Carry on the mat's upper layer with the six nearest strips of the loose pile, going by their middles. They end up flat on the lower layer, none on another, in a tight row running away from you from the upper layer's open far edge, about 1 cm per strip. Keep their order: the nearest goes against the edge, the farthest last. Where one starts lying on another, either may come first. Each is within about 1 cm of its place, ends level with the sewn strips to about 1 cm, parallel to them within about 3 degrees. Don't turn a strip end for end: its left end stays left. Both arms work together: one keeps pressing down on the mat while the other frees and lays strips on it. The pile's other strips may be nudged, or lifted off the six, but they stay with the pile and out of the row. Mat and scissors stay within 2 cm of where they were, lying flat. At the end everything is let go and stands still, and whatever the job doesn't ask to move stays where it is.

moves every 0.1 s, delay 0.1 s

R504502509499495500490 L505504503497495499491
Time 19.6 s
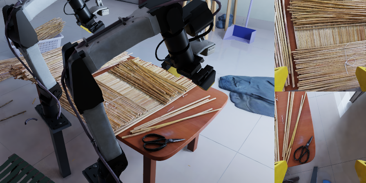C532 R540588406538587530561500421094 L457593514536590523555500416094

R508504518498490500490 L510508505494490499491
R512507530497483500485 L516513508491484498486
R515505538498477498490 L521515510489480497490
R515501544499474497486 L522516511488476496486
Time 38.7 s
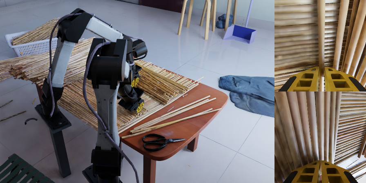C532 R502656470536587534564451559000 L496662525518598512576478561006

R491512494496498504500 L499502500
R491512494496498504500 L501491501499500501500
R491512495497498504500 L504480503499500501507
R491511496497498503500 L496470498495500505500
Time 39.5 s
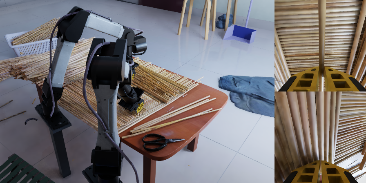C532 R502656470537587534564450559000 L487655519501600500578499563006

R491511496497498504500 L493491497494498502500
R491511496497498504500 L494495496495498502500
R491511496497499504500 L492498495495498503500
R491511496497498504500 L492500495495499502500
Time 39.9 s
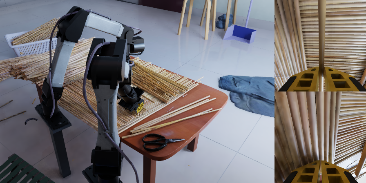C532 R502656470537587534564450559000 L481654516494600493576509564006

R491511496497498504500 L490502495495499503500
R491511496497498504500 L492502496495499502500
R491511496497498504500 L495503497496499501500
R491511496497498504500 L496505498497499500500
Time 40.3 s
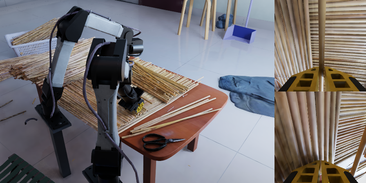C532 R502656470537587534564450559000 L479655515491599490575513564006

R491511496497498504500 L496507497497499501500
R491511496497498504500 L498505499
R491511496497498504500 L499505500
R491511496497498504500 L500507500
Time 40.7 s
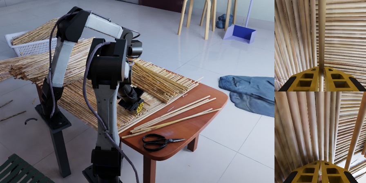C532 R502656470537587534564450559000 L477657514489599488575516564006

R491511496497498504500 L500506500
R491511496497498504500 L500503501
R491511496497498504500 L501501501
R491511496497498504500 L501501501
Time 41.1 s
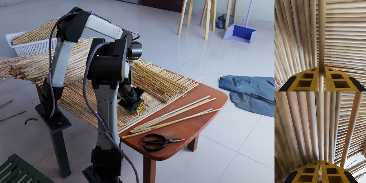C532 R502656470537587534564450559000 L476658514489599488575516564006

R491511496497498504500 L502501502
R491511496497498504500 L502501502
R491511496497498504500 L502501502
R491511496497498504500 L502501502
R491511496497498504500 L502501501
R491511496497498504500 L502500501
R491511496497498504500 L502501501
R491511496497498504500 L502501501
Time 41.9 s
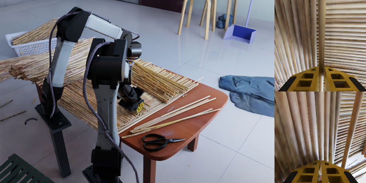C532 R502656470537587534564450559000 L476658514489599488574516565006

R491511496497498504500 L502501501
R491511496497498504500 L502501501
R491511496497498504500 L500503500
R491511496497498504500 L499505498499500500500
R491511496497498504500 L497505497
R491511496497498504500 L497506497
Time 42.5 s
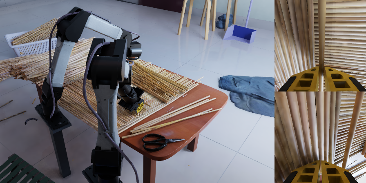C532 R502656470537587534564450559000 L476659514490599488575516565006

R491511496497498504500 L498506498
R491511496497498504500 L498506498
R491511496497498504500 L498506498
R491511496497498504500 L498505498
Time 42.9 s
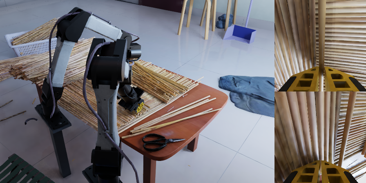C532 R502656470537587534564450559000 L476660513490599487574516565006

R491511496497498504500 L499503499
R491511496497498504500 L499503499
R491511496497498504500 L499503499
R491511496497498504500 L499503499
R491511496497498504500 L499503499
R491511496497498504500 L499503499
R491511496497498504500 L499503499
R491511496497498504500 L499502499
R491511496497498504500 L499502499
R491511496497498504500 L499502499
R491511496497498504500 L499502499
R491511496497498504500 L499502499
R491511496497498504500 L499502499499500500514
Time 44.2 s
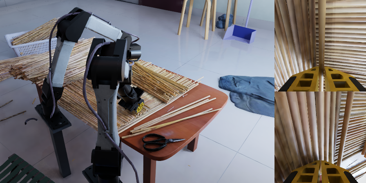C532 R502656470537587534564450559000 L476661513490599487574516565006

R491511496497498504500 L499502499499501500508
R491511496497498504500 L499502499
R491511496497498504500 L499502500
R491511496497498504500 L504492503500500500500
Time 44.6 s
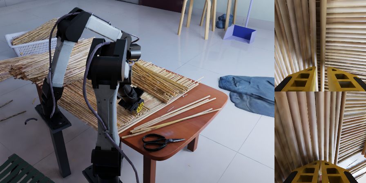C532 R502656470537587534564450559000 L476661513490599487575516564014

R491511496497498504500 L509481506501500499500
R491511496497498504500 L523471514505501494500
R491511496497498504500 L536464522510502489500
R491511496497498504500 L542469524513503486500
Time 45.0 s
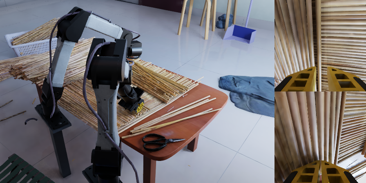C532 R502656470537587534564450559000 L479657515493599489575513565014

R491511496497498504500 L542475523513504485500
R491511496497498504500 L535482518512504488500
R491511496497498504500 L532490514512505490500
R491511496497498504500 L530498512512505491500
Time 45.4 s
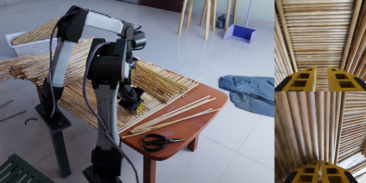C532 R502656470537587534564450559000 L489651522507600499577495564014

R491511496497498504500 L521499508509504494500
R491511496497498504500 L515503505508504496500
R491511496497498504500 L513506505507503496500
R491511496497498504500 L513506504507503496500
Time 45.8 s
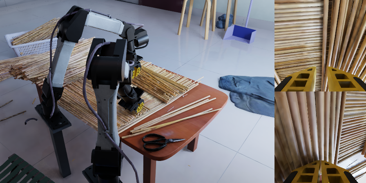C532 R502656470537587534564450559000 L497650526518598508577481561014

R491511496497498504500 L508503500505503499500
R491511496497498504500 L506504499505503500500
R491511496497498504500 L506506499505503499500
R491511496497498504500 L506507499505502499500
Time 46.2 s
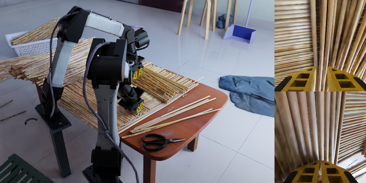C532 R502656470537587534564450559000 L500652528523597512576474559014

R491511496497498504500 L505506498504502500500
R491511496497498504500 L505505498504502500500
R491511496497498504500 L504507498504502500500
R491511496497498504500 L502507497503502500500
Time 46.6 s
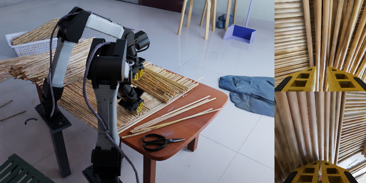C532 R502656470537587534564450559000 L502654529525596515576471558014

R491511496497498504500 L501504497502502501500
R491511496497498504500 L501501496
R491511496497498504500 L502500497
R491511496497498504500 L502500497
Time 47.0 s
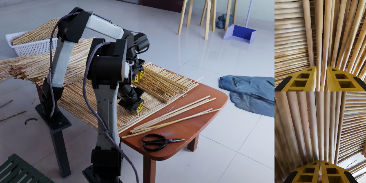C532 R502656470537587534564450559000 L502655529526595515576470558014

R491511496497498504500 L502499497
R491511496497498504500 L502499497
R491511496497498504500 L502499497
R491511496497498504500 L502500497
R491511496497498504500 L502499497
R491511496497498504500 L502500497
R491511496497498504500 L502499498
R491511496497498504500 L502499498
R491511496497498504500 L502500498
R491511496497498504500 L501503497
R491511496497498504500 L500507496
R491511496497498504500 L499507496
R491511496497498504500 L499507496
R491511496497498504500 L501507497502501500500
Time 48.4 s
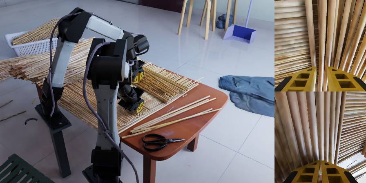C532 R502656470537587534564450559000 L501657528526595516576470557014

R491511496497498504500 L501508497
R491511496497498504500 L500507497
R491511496497498504500 L500506497502501500500
R491511496497498504500 L501505498
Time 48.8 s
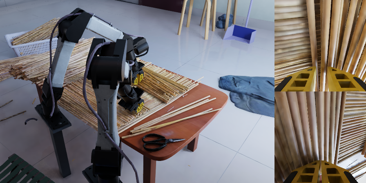C532 R502656470537587534564450559000 L501659528527595516576469557014

R491511496497498504500 L500503497
R491511496497498504500 L500502497
R491511496497498504500 L500502497
R491511496497498504500 L500502497
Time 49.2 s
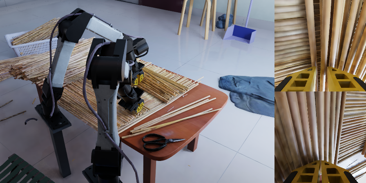C532 R502656470537587534564450559000 L502660528528595517576468557014

R491511496497498504500 L500502497
R491511496497498504500 L500502497
R491511496497498504500 L500502497
R491511496497498504500 L499502497
R491511496497498504500 L499502497
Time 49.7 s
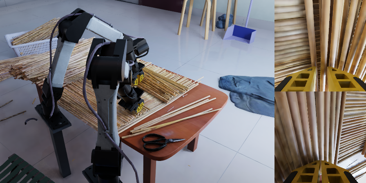C532 R502656470537587534564450559000 L502660528527595518576468556014

R491511496497498504500 L499502497
R491511496497498504500 L499502497
R491511496497498504500 L499502497
R491511496497498504500 L499502497499500501495
R491511496497498504500 L499503496499500501495
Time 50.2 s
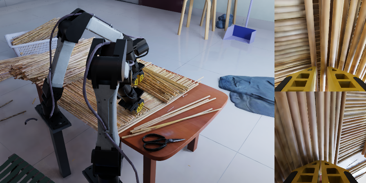C532 R502656470537587534564450559000 L502660528527594518576467556012

R491511496497498504500 L499503497499500501495
R491511496497498504500 L499503498499500501495
R491511496497498504500 L499503498499500501495
R491511496497498504500 L499503498
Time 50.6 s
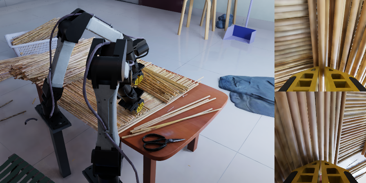C532 R502656470537587534564450559000 L501660528527595518576468556006

R491511496497498504500 L501492499
R491511496497498504500 L503481500498500502507
R491511496497498504500 L493472496494498507500
R491511496497498504500 L486465495491497509500
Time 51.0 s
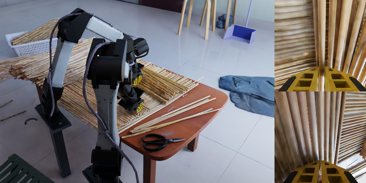C532 R502656470537587534564450559000 L499659526521597515578474557006

R491511496497498504500 L483467496491495508500
R491511496497498504500 L481473497490494507500
R491511496497498504500 L489480502494494503500
R491511496497498504500 L491488505496494501500
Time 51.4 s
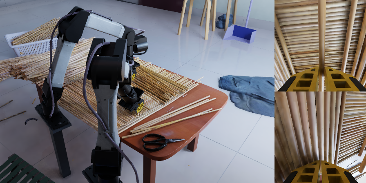C532 R502656470537587534564450559000 L489654519503600501581497559006

R491511496497498504500 L491494504496494501500
R491511496497498504500 L488497501495494503500
R491511496497498504500 L487499500495494503500
R491511496497498504500 L488501500496494503500
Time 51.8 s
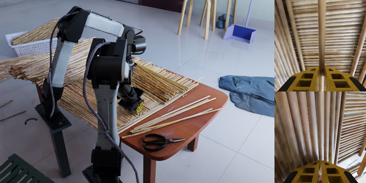C532 R502656470537587534564450559000 L485654518498600497580503561006

R491511496497498504500 L491501502497494502500
R491511496497498504500 L493502503497494501500
R491511496497498504500 L494503504498494500500
R491511496497498504500 L493505504498494500500
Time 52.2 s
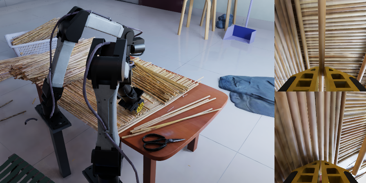C532 R502656470537587534564450559000 L482656517495600494579507561006

R491511496497498504500 L495504504498494499500
R491511496497498504500 L497504505499494499500
R491511496497498504500 L499504506500494498500
R491511496497498504500 L500503506500495498500
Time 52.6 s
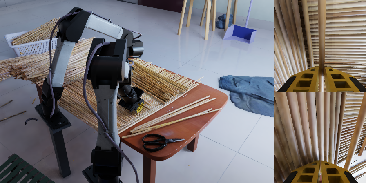C532 R502656470537587534564450559000 L480658516493599492578510561006

R491511496497498504500 L500500506500495498500
R491511496497498504500 L501498507500495498500
R491511496497498504500 L501497507500495498500
R491511496497498504500 L501497507500495498500
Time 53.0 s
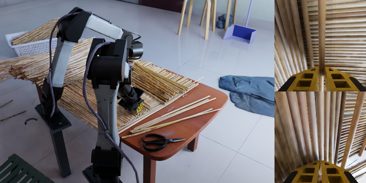C532 R502656470537587534564450559000 L480659516493599492578510561006

R491511496497498504500 L501497507500495498500
R491511496497498504500 L501497507500495498500
R491511496497498504500 L501497507500495498500
R491511496497498504500 L501497506500495498500
R491511496497498504500 L503497504500497498500
R491511496497498504500 L504497503
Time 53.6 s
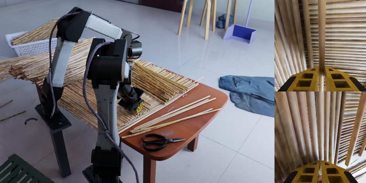C532 R502656470537587534564450559000 L479659517494599491576510564006

R491511496497498504500 L504497503
R491511496497498504500 L503497503
R491511496497498504500 L503497503
R491511496497498504500 L503497503
R491511496497498504500 L503497503
R491511496497498504500 L503497503
R491511496497498504500 L503497503
R491511496497498504500 L503497503
R491511496497498504500 L503497503
R491511496497498504500 L504497502
R491511496497498504500 L504497502
R491511496497498504500 L503497502
R491511496497498504500 L503498502
R491511496497498504500 L503498502
R491511496497498504500 L502500501
R491511496497498504500 L501503500
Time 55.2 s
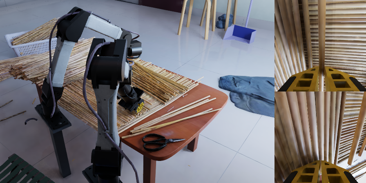C532 R502656470537587534564450559000 L479659517495599491575510565006

R491511496497498504500 L500503499
R491511496497498504500 L497506497
R491511496497498504500 L496509496
R491511496497498504500 L494510495
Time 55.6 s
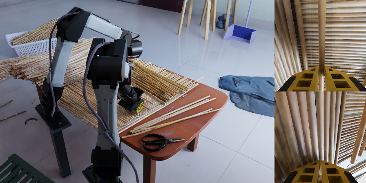C532 R502656470537587534564450559000 L481659518497600493576507565006

R491511496497498504500 L493510494
R491511496497498504500 L493509494499500503500
R491511496497498504500 L493508494499500503500
R491511496497498504500 L492507493498501503500
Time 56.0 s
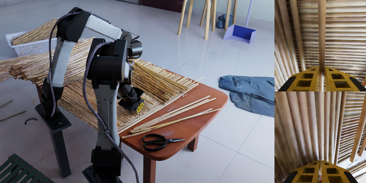C532 R502656470537587534564450559000 L481660518498600494575506565006

R491511496497498504500 L493507493498501503500
R491511496497498504500 L493506494498501503500
R491511496497498504500 L493506494498501503500
R491511496497498504500 L493506494498501503500
R491511496497498504500 L494506494498501503500
R491511496497498504500 L494506494498501503500
R491511496497498504500 L495506495
R491511496497498504500 L495506495
R491511496497498504500 L495505495
R491511496497498504500 L495505495
R491511496497498504500 L495505495
R491511496497498504500 L495505495
R491511496497498504500 L495505495
R491511496497498504500 L495505495
R491511496497498504500 L495505495
R491511496497498504500 L495505495
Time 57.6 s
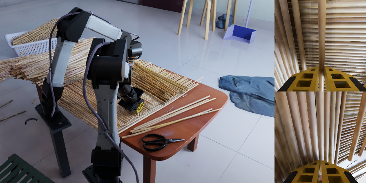C532 R502656470537587534564450559000 L480661518497600493575507565006

R491511496497498504500 L497504496
R491511496497498504500 L498503497
R491511496497498504500 L498503497
R491511496497498504500 L498503497
R491511496497498504500 L498502497
R491511496497498504500 L498502497
R491511496497498504500 L498502497
R491511496497498504500 L499502497
R491511496497498504500 L499502497
R491511496497498504500 L498502497
R491511496497498504500 L498502497
R491511496497498504500 L498502497
R491511496497498504500 L498503497
R491511496497498504500 L497504496
R491511496497498504500 L497504496
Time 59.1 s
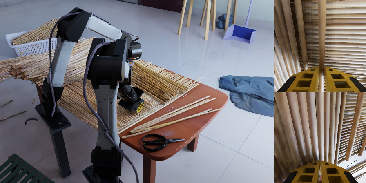C532 R502656470537587534564450559000 L480662517496600492575508565006

R491511496497498504500 L497504496
R491511496497498504500 L499503498
R491511496497498504500 L500502498
R491511496497498504500 L500501498
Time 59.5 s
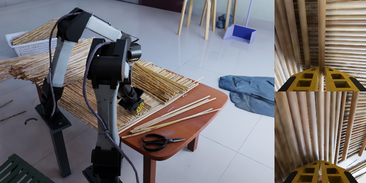C532 R502656470537587534564450559000 L479663517495600492575509565006

R491511496497498504500 L500501498
R491511496497498504500 L500501498
R491511496497498504500 L500501498
R491511496497498504500 L500501498
R491511496497498504500 L499501498
R491511496497498504500
R491511496497498504500
R491511496497498504500
